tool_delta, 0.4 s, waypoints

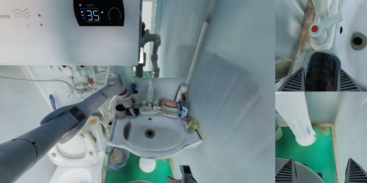R 264 847 255, 1 87 49, 100 -1 -1, 119. L -34 579 615, 27 93 25, 17 21 -96, 73. Base. Camera 744, 0 54 84, 100 0 0

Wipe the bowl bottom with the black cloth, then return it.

R500500500500500500499 L499497499492503500501
